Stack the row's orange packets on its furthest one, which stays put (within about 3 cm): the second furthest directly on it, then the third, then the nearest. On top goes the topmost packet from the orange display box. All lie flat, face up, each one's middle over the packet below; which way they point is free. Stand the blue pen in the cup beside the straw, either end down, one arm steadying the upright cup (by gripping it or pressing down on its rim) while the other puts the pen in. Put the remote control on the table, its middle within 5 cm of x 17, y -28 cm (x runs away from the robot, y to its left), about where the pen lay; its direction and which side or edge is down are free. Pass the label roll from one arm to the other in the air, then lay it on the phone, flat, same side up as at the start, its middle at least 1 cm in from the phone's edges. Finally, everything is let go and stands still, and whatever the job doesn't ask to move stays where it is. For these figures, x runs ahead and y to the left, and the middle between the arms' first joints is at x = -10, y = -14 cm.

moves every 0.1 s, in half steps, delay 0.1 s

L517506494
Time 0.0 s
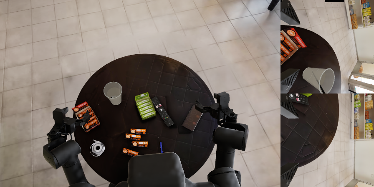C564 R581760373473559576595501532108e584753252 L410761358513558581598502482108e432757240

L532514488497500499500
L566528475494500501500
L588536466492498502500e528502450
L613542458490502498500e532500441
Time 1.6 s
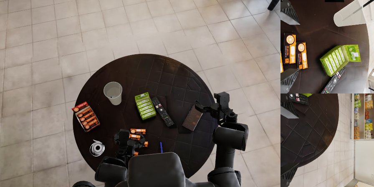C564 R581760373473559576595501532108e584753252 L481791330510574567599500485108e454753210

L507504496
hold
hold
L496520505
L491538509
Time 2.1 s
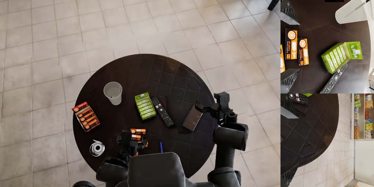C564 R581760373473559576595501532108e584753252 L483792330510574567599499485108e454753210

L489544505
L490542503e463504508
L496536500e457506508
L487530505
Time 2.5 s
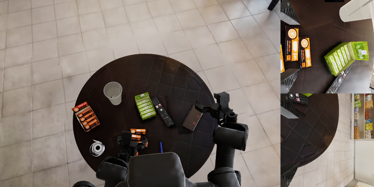C564 R581760373473559576595501532108e584753252 L483800331511574566599499485108e451753210

L496516502499502503460
L497506499499502503460
L498500501500500500460
L500502500500500500460
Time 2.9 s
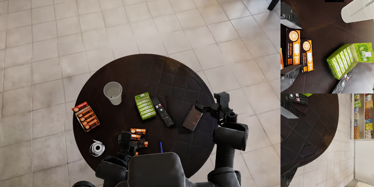C564 R581760373473559576595501532108e584753252 L482803331510574566599500485093e448754210

L500500500500500500460
L500500500500500500460
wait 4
L500486500
L500472500
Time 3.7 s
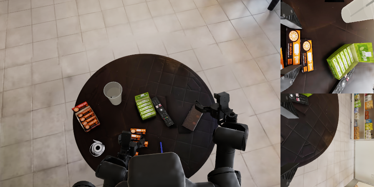C564 R581760373473559576595501532108e584753252 L482803331510575566599500485093e448754211

L508458512502494499490
L515452521502488499490e526510529
L522464525502486499490e525510532
L515478526503486501490
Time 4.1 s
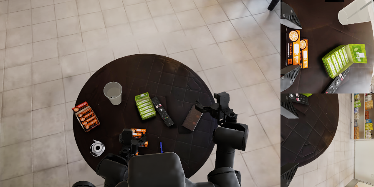C564 R581760373473559576595501532108e584753252 L483796333506575566600500491093e451755213

L515492512499494498490
L506498504
hold
hold
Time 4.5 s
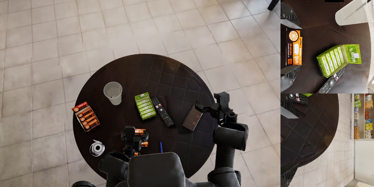C564 R581760373473559576595501532108e584753252 L486794335504575567600500495093e454756217

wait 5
L510508511
L520516521
L522522520
L516522514
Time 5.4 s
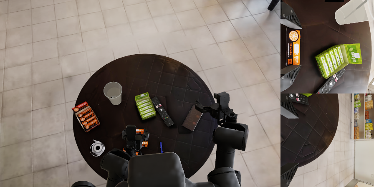C564 R581760373473559576595501532108e584753252 L487796338503575567600500495093e453756219

L510522506e470504511
L505520502e460504509
L498514501501500502516
L504504498501500502516
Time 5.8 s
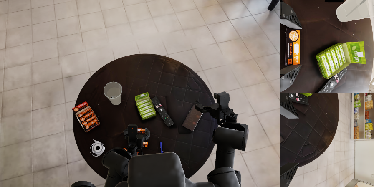C564 R581760373473559576595501532108e584753252 L488800339503574567600500496093e450757222

L504502498500500500514
L502502499500502500508
hold
hold
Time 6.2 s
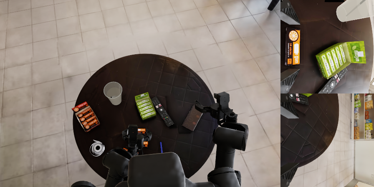C564 R581760373473559576595501532108e584753252 L488800339503574567600500495108e449757222

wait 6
L502482499
L501466497
L500456496502510499500
L497462490500520500500e443504525
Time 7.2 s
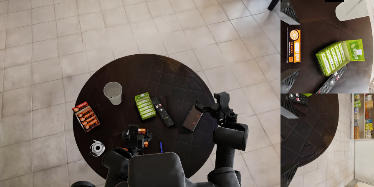C564 R581760373473559576595501532108e584753252 L490797338505575566600500492108e448757223

L494472488500536504489e403502543
L488480490501548506489
L491484487500552504484
L492484484500550504488
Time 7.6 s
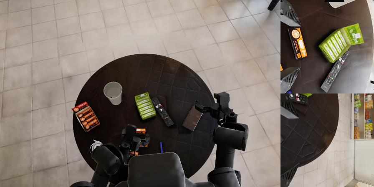C564 R581760373473559576595501532108e584753252 L491793333524577560593500463100e430756231

L493486481501552506486
L500488478500554504490e375434571
L498490479500554504487
L496494479499554507490
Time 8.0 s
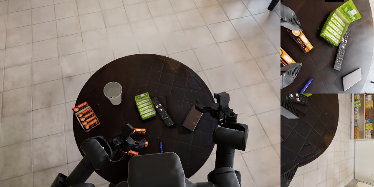C564 R581760373473559576595501532108e584753252 L491791327544578545571501430084e405745244

L497494477499554507486
L499494476500554504490
L497496477498552505487
L498498474498552505491
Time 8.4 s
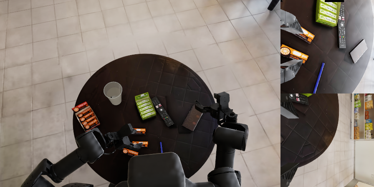C564 R581760373473559576595501532108e584753252 L491790321556580523537501407069e391731256

L500496478500550504488
L498498479497546504491
L498496487499532503492
L498498496499520503495
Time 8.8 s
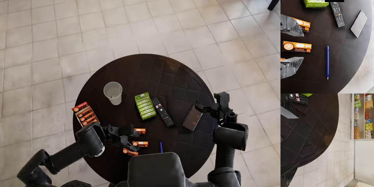C564 R581760373473559576595501532108e584753252 L491789316558581502503500400057e389724264

L503498496500510500500
hold
hold
hold
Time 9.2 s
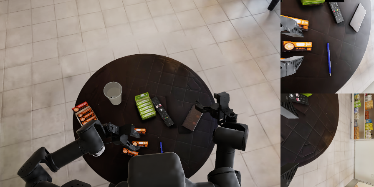C564 R581760373473559576595501532108e584753252 L491789315558582498497500400053e389723266

hold
L505512502
L509524500
L514536497
L517542498
L513536498
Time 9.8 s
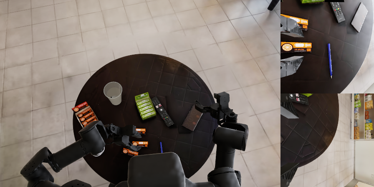C564 R581760373473559576595501532108e584753252 L493794316558582499497501400053e391725266

L507528496
L502522499
L502520499
L500512500498498501460
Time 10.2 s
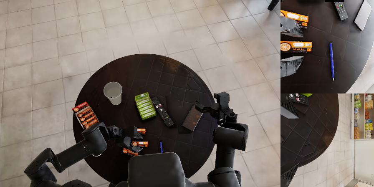C564 R581760373473559576595501532108e584753252 L494799316558582498497500400053e392727266

L502504499498500501460
L502500499500500500460
L502500499500500500470
L502500499500500500470
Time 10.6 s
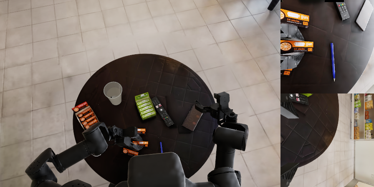C564 R581760373473559576595501532108e584753252 L494800316557582498497500400031e393728266

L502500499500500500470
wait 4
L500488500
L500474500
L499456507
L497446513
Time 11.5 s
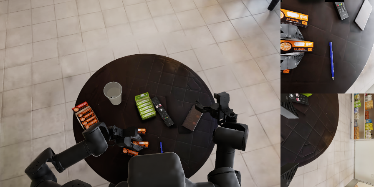C564 R581760373473559576595501532108e584753252 L494797315557582498497499400031e393727267

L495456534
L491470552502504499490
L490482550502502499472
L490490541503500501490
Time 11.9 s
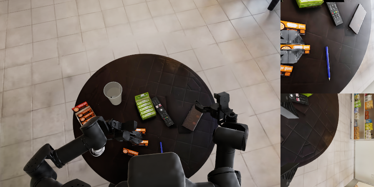C564 R581760373473559576595501532108e584753252 L493790321558582497495499400006e393725270

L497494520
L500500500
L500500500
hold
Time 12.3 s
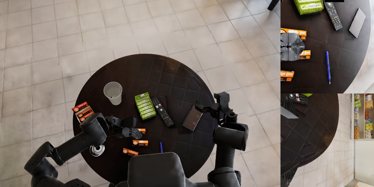C564 R581760373473559576595501532108e584753252 L493789324557582498495500400000e393725272

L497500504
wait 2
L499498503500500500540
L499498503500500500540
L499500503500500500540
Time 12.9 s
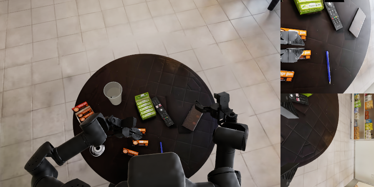C564 R581760373473559576595501532108e584753252 L493789324557582497495500400017e394725272

L498500501500500500522
L500498500500500500511
hold
hold
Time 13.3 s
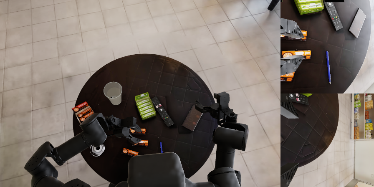C564 R581760373473559576595501532108e584753252 L492789325557582497495500400048e394725272

hold
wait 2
L503510487
L506522477
L507534465
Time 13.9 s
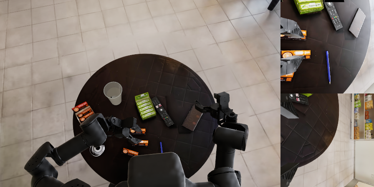C564 R581760373473559576595501532108e584753252 L493790324557582498495501400048e393725271

L509538460
L506534472
L503530485
L500528496
